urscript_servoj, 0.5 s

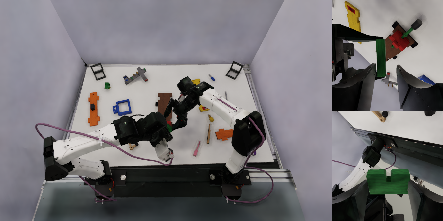R joints 35 99 83 -59 -41 60, 205 -2 187, -20 66 -73, -40 -73 -55, 63. L joints -68 73 69 -50 -4 83, 167 21 210, 28 -51 -81, -42 69 -58, 36. Camera -184 -1 961, 51 1 -86, 0 -100 -1
servoj([0.6084, 1.7213, 1.4438, -1.0330, -0.7160, 1.0463]) # right
rq_move(85) # right
servoj([-1.1843, 1.2702, 1.1990, -0.8800, -0.0620, 1.4432]) # left
rq_move(157) # left

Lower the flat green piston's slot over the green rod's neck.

servoj([0.6084, 1.7212, 1.4438, -1.0330, -0.7148, 1.0464]) # right
rq_move(197) # right
servoj([-1.1724, 1.3066, 1.1454, -0.7551, -0.0430, 1.4547]) # left
